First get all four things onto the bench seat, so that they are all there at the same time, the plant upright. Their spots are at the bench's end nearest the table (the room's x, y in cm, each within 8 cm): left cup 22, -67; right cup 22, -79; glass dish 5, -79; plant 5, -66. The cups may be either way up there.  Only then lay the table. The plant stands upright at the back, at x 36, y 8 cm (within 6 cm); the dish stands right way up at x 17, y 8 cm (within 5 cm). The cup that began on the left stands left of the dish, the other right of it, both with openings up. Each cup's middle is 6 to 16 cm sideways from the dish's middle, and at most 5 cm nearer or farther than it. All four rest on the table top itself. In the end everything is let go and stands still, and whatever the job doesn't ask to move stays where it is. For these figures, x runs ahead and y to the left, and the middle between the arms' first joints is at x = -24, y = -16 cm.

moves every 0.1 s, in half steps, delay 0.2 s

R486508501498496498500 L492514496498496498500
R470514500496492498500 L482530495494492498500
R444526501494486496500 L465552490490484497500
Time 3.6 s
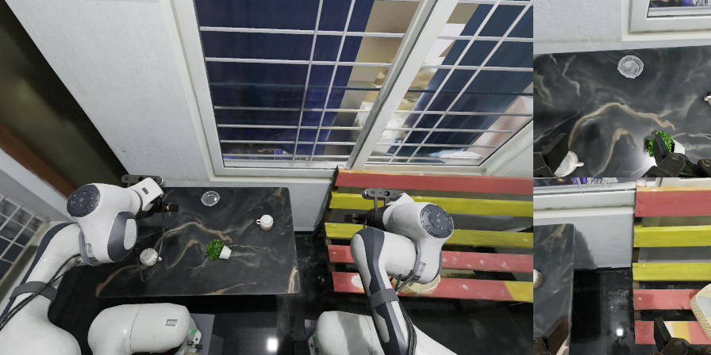C550 R594676349502588548600501494088e568629199 L414675359504587548600498496088e422628207

R424536502492480494500 L451570489486476497500
R414540501490478495500 L441578487484472497500
R408542501490478495500 L435582489484468497500
R406542503490478495500 L433582490484468497500
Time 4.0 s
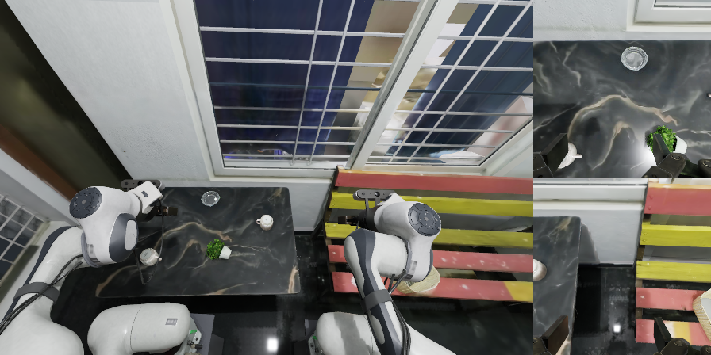C550 R587679349502589546600498500088e570629200 L411682357504590544600495501088e424627208

R404542503490478495500 L431582488482466497500
R426532504492484496500 L443562491486474499500
R426532506494484498500 L443558491486472499500
R422532508494484498500 L439560491484472497500
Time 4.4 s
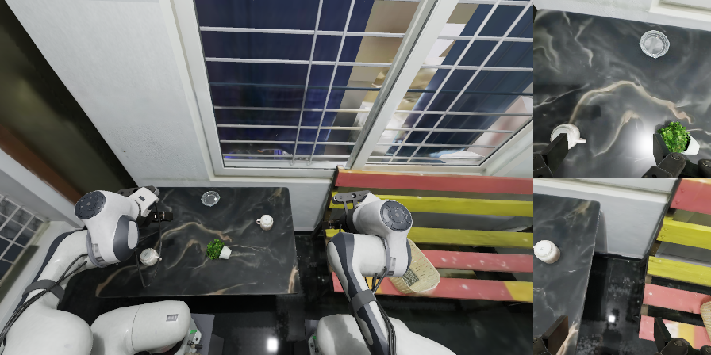C550 R575685349500591541599494513088e574627201 L403695355501593537599493516088e428623213

R410538509492480496500 L433568488482468497500
R426530508494486498500 L443554491486474499500
R422530508494484498500 L441558491484474499500
R418530508492484498500 L439560489484472499500
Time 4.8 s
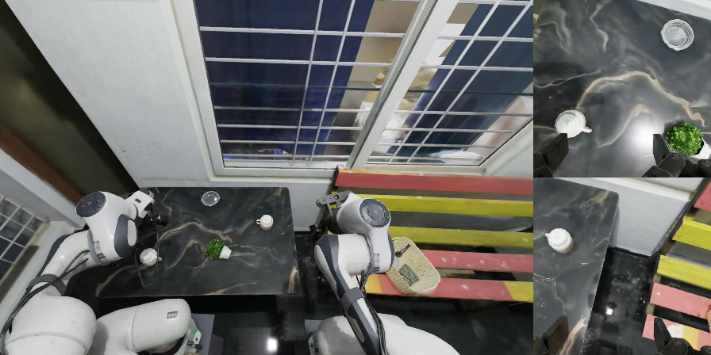C550 R564690349499593537597492523088e577624204 L396703352499596530596492528088e430618219

R406530509492480496500 L431566488482468497500
R422522510492484498500 L441552491484474499500
R419520512492484496500 L439558491484474499500
R415520513492484496500 L437560491482472499500
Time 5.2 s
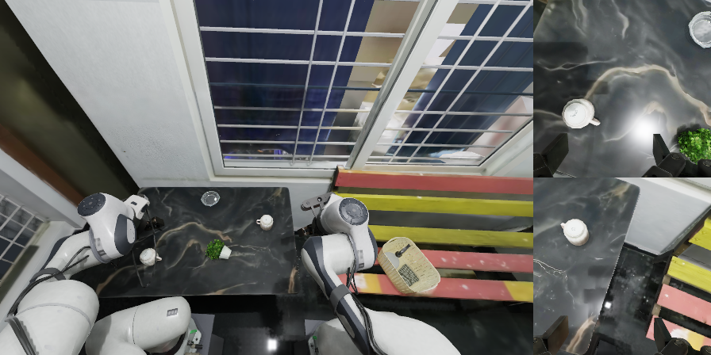C550 R554695348498594533594490533088e580620209 L389712350499597522591492540088e431612228

R403522513490480497500 L431568490480470499500
R419518512492486498500 L440554493484476499500
R417520512490484499500 L442562495484476499500
R413520513490484499500 L442568495484476499500
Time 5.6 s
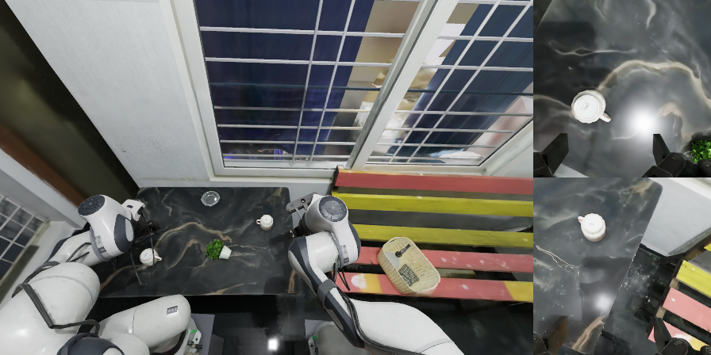C550 R543699349498596529590488542088e580614216 L382721348499599515585493552088e429607238

R403524513490480499500 L440578493482474499500
R417518512492484498500 L448566495484480501500
R413522513490482499500 L452570497486482501500
R408522511490482497500 L456574498488484501500
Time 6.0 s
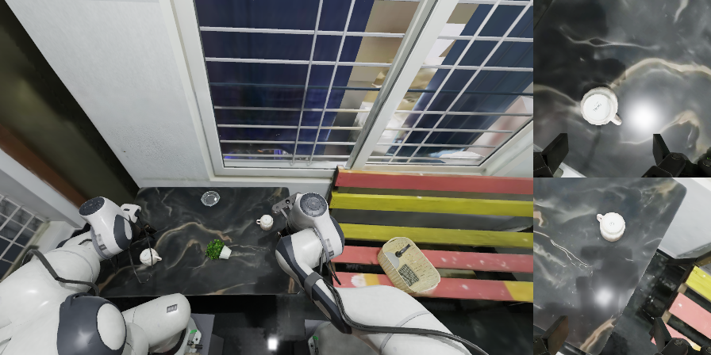C550 R532703349499597525585488551088e579609225 L376731346500600508579495561088e425602251

R398526511488478497500 L456580496488484501500
R414520511490482499500 L464564498490488501500
R413522513490482499500 L470552500492490500500
R411524513490480497500 L476542503494492502500
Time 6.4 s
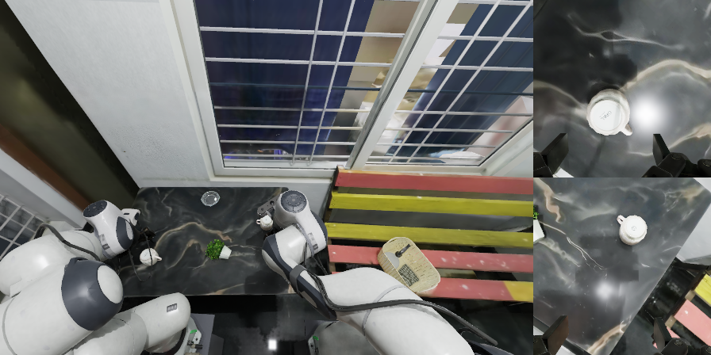C550 R519708349499598520578488561088e576605236 L371743345501600502575498567088e419601265

R403526513490478497500 L480536505498492502500
R421520512492480496500 L486526503498494502500
R419522514492480494500 L488516503498494500500
R419524516492478492500 L490506503
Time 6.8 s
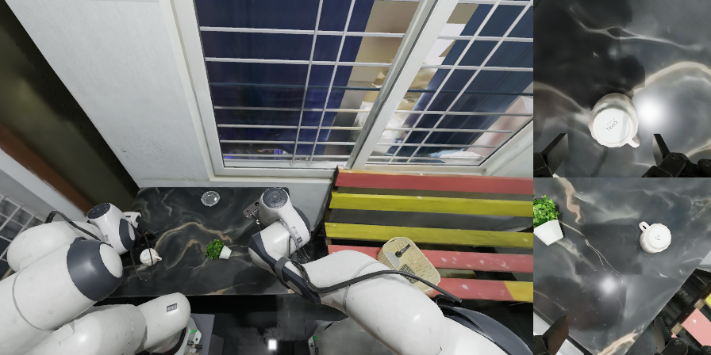C550 R509711349499599515574490567088e572602245 L370748344500600500574499568088e416601272

R409528517492474492500 L490500505
R425522514492480494500 L492500504
R423526512492480494500 L492500504
R421528512492478492500 L494500502
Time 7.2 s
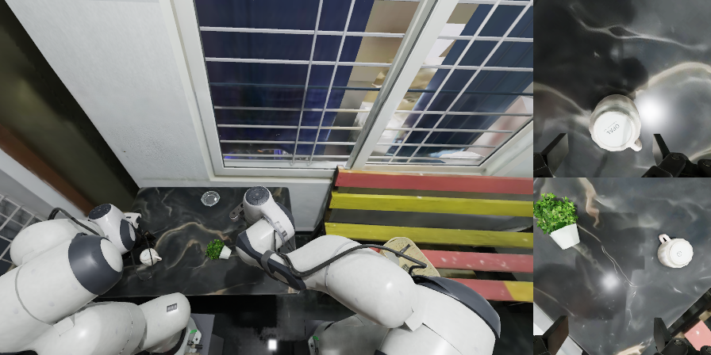C550 R498715349500599512566491574088e568601256 L369750344500600500573500568088e415601274

R412530511489476491500 L496502502
R426522510492480492500
R424526510490482493500
R423530512489480491500
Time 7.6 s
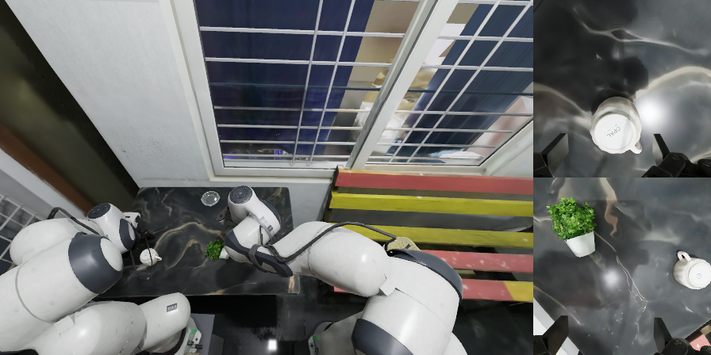C550 R486720350502600507556493582088e562602269 L368750345500600500572500569088e415601275

R414534511489478491500
R426526510492484492500
R424534510492484492500
R425538512492484492500
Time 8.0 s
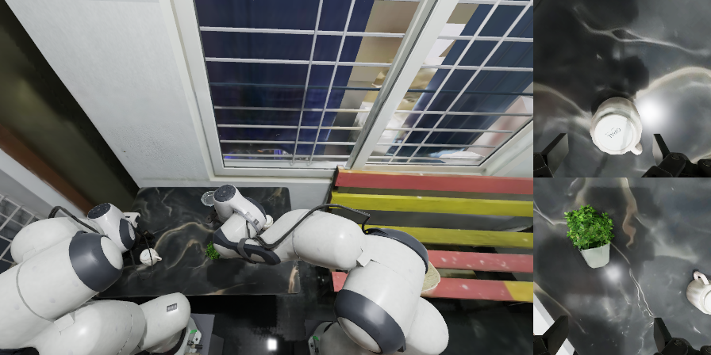C550 R475725350504600503547495588088e557605280 L368750345500600499572500570088e415601275

R418544510491482490500
R432534510494486492500
R438538509494488492500
R449538511496490494500
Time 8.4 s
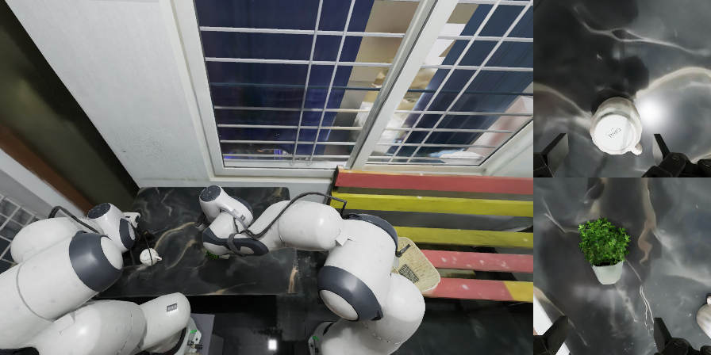C550 R467730350507600500540497592088e552609290 L368750345500600499572500570088e415601275

R456536510496492494500
R462532510498494494500
R468526510498494494500
R474518509500496494500
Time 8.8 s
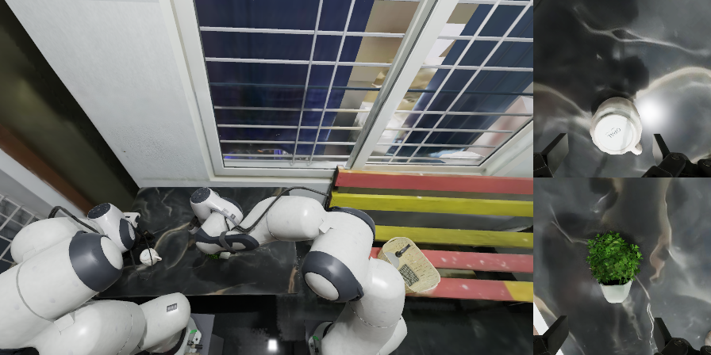C550 R460737350508600497534500594088e546614298 L368750345500600499572500570088e415601275

R481512511
R487510511502498496500
R489510511
R491512511502498496500
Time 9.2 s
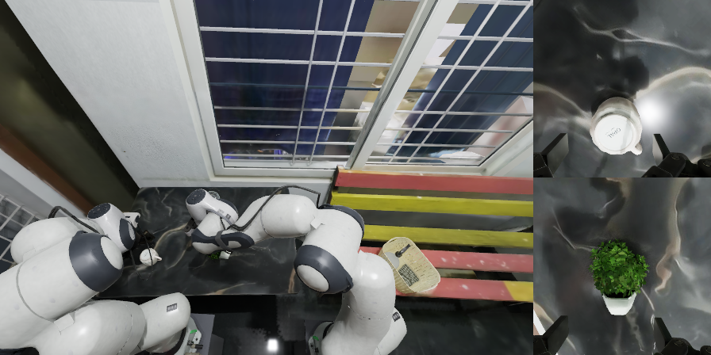C550 R456741350509600496532501595088e543618301 L368750345500600499572500570088e415601275

R491514511
R491512511
R493506512
R495502512
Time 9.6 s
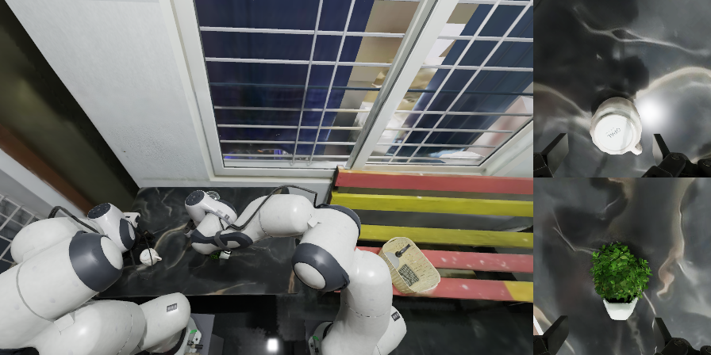C550 R455743350510599495531501595088e542619303 L368750345500600499572500570088e415601275

R495498512
R497496512
R497496512
R498496508
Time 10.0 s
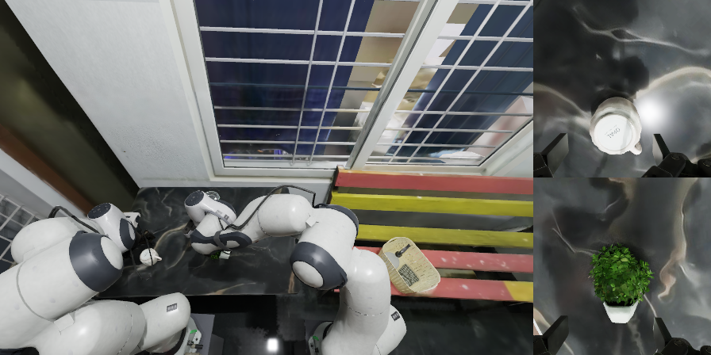C550 R454744350510599495530502595088e542620304 L368750345500600499572500570088e415601275

R498498504
hold
hold
hold
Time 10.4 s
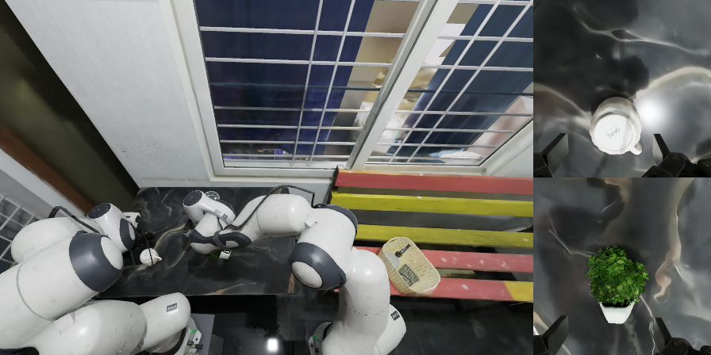C550 R454743352511599497531500595088e541621304 L368750345500600499572500570088e415601275

hold
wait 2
R504508500498500492500 L502504498
R506516500495500484500 L504510498
R506532500491500472500 L508522496
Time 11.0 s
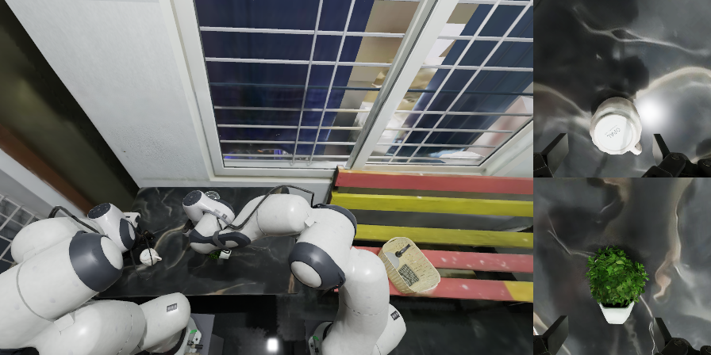C550 R454743352512599497531500595088e540622304 L368750345500600499572500570088e415601275

R500548500486502463500 L512536495
R496562500486502463500 L510548495
R490570503486502467500 L506556498
R490578503491502480500 L502562500
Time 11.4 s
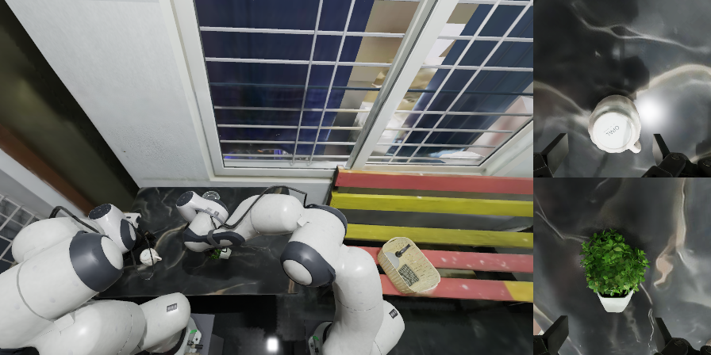C550 R458746351526596493531499595088e536626306 L369751344501600499571500570088e414601276

R492574504493502490500 L500562502
R496552504 L498554504
R500536504 L498544504
R498526502 L498536506
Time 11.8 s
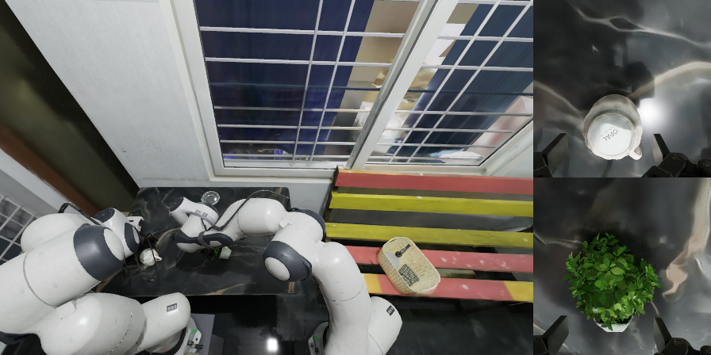C550 R457758351538592488532499595088e527638311 L370756344501600500571499571088e413602280

R496522500 L496528508
R494524498 L496524508
R492524498 L496522508
R492526498 L497520510
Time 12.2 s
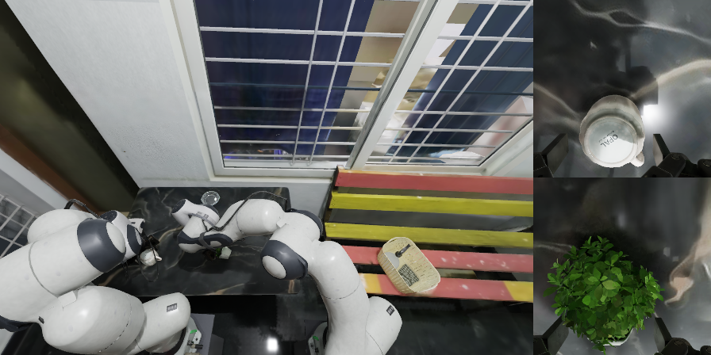C550 R458762351539591487532500595088e526641313 L370760343501600499570500571088e411603284

R494524500 L497520510
R494524500 L496520508
R494522500 L496518508
R492516498 L496518506
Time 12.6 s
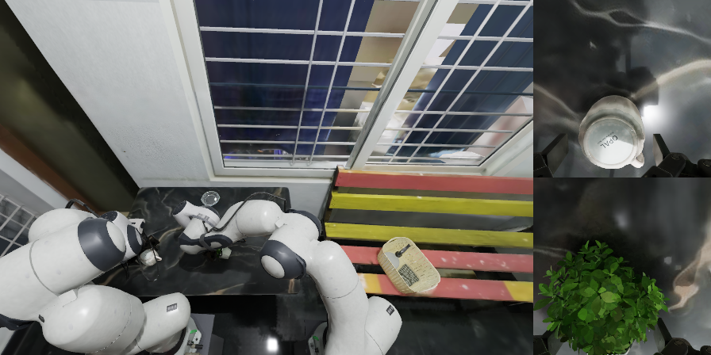C550 R459766351539591487532500595088e525643313 L370760343501600500571499571088e411603285

R492510498 L496514504
R492506498 L494508502
R492504500 L494500500
R494504500 L496496498
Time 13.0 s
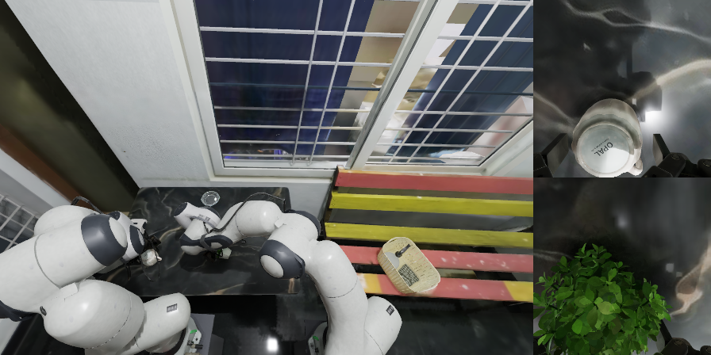C550 R459767351539591487532500595088e525643314 L371763344501600499572500570088e410604288

R498504498 L498494498
R502502496500498500460 L502494498502500500460
R504502496500498500460 L504494498502500500460
R504502496500498500460 L504494498502500500460
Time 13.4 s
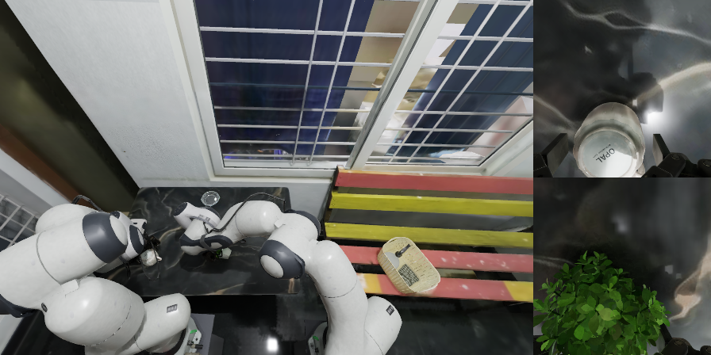C550 R457768351537592488532500595087e525643314 L370763344500600499572500570087e410604289

R504500498500498500460 L504494498502500500460
R504500498498500500460 L504496498502500500460
R504500498498500500460 L504496498502500500460
R504500498498500500460 L504496498502500500460
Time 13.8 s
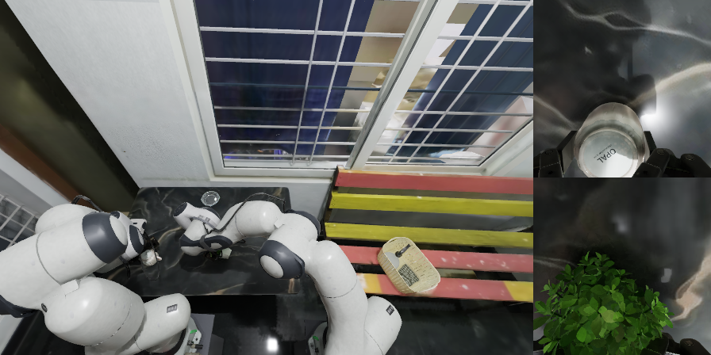C550 R457768351537592488532500595067e525644313 L370763345500600500572500569070e410604289

R504500498 L504496498
R504500498 L504494498
R504500498 L502496498
R504500498 L502496500
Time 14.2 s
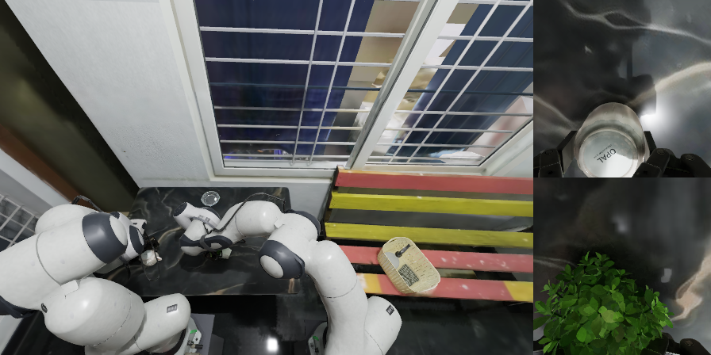C550 R457768351537592488532500595067e525644313 L370763344500600500572500569070e410604289

R504500498
R504500498
R504500498
hold
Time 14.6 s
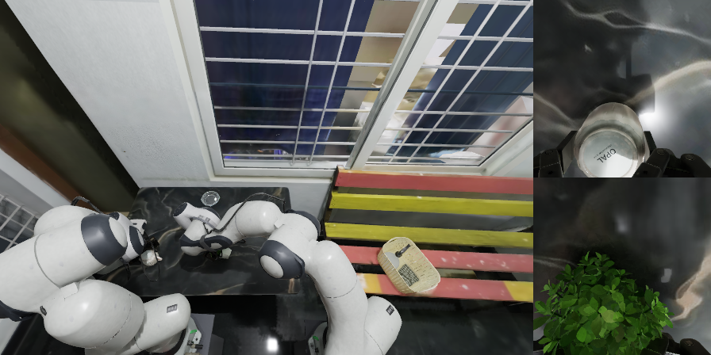C550 R457768351537592488532500595067e525643313 L370762344500600501572499569070e410604288

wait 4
R502486498
R502470498500502500490
R518452497506510496490
R530434496510516493490
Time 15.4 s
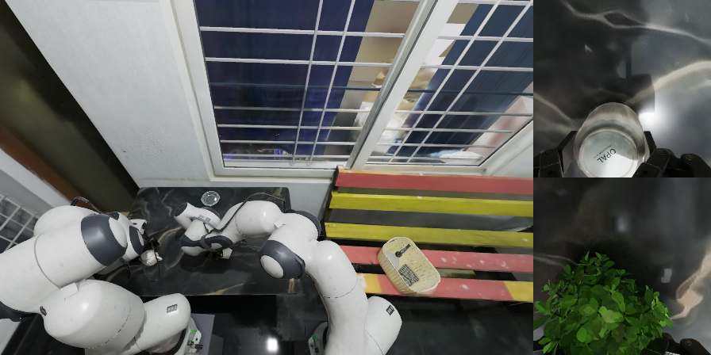C550 R458768351538592488531500595067e525642313 L370762344500600501572499569070e410604287

R554434493519528487490
R571440488525538483490
R585452483529542478490
R589462481531544476490
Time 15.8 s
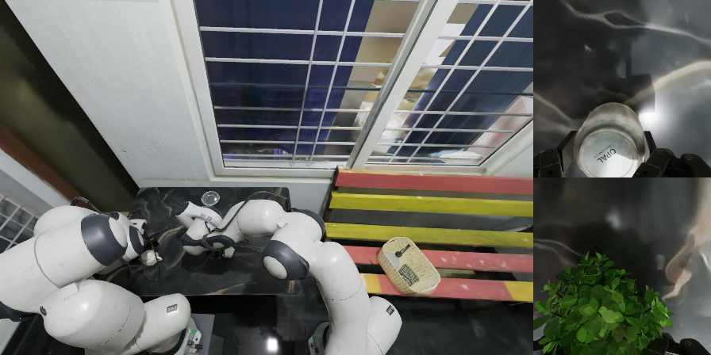C550 R463763351540591489538494592067e527638312 L370762344500600501572499569070e410604287

R589468483531544476490
R585470485533544476490
R583470488535544476490
R582470490535544476490
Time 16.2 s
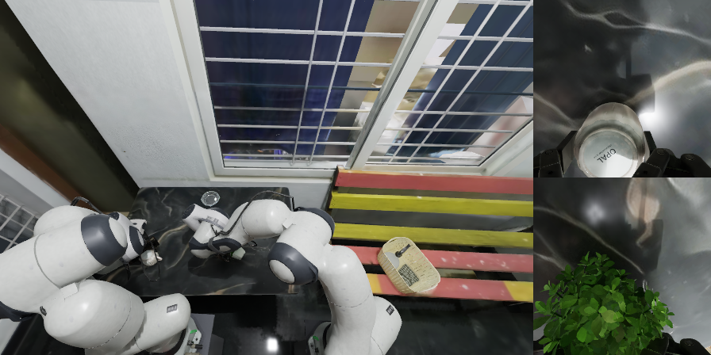C550 R477761349548587491555478580067e531631308 L370762344500600501572499569070e410604287

R580468492537542476490
R580466494537542476490
R580466494537542474490
R580466496537542474490
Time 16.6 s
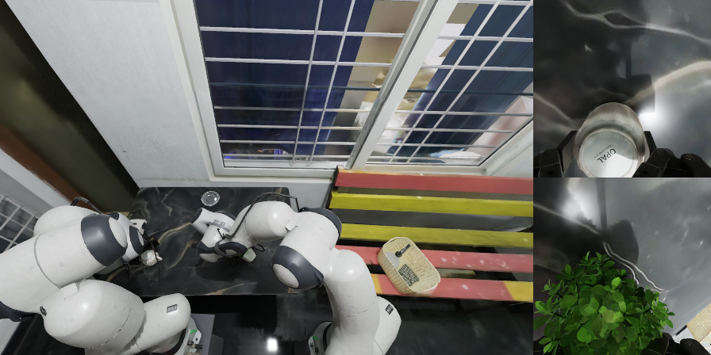C550 R491760347555583490568461562067e533627305 L370762344500600501572499569070e410604287

R578466496537540474490
R578468498537540474490
R578468498539540474490
R578468498539540474490
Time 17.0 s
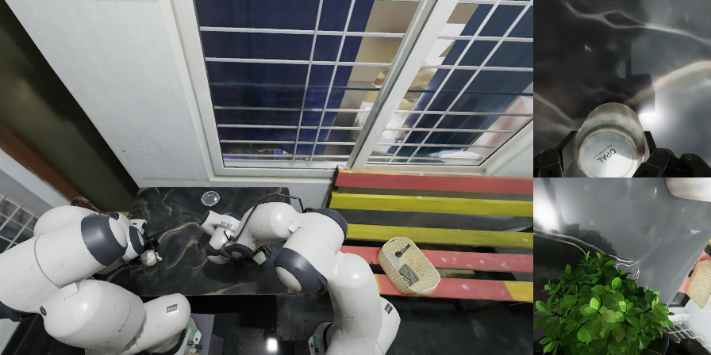C550 R505759345563577488574446539067e534624303 L370762344500600501572499569070e410604287

R578466498539538474490
R576466500537538474490
R576466500537538474490
R576466502537538472490
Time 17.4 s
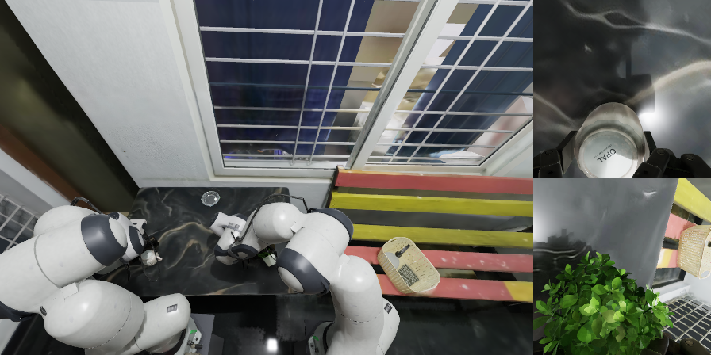C550 R520759343569570484572431511067e536622302 L370762344500600501572499569070e410604288

R576468502539538472490
R574468502539538472490
R574470502537538474490 L500484502
R574470502537538474490 L502468504
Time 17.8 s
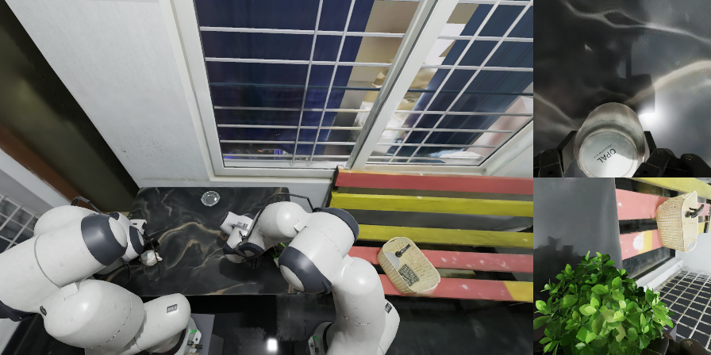C550 R534758341574564478562423485067e538621301 L370762344500600500572499569070e410604287

R570470502535536474490 L519446511502502496490
R566472500535536476490 L537424518504504492490
R546474504529528480490 L543420520506506492490
R540476504527524483490 L564424527509508487490
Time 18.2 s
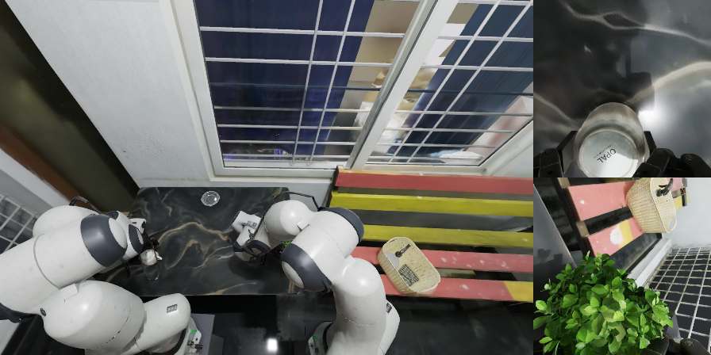C550 R545757340576559472550420465067e540620302 L371761345502600500572499569070e411603286

R536480506525524483490 L578434532511510481490
R540482506525526483490 L592444535513512479490
R527482511521518487490 L571460524509508483490
R529486510521520487490 L571466524509508483490
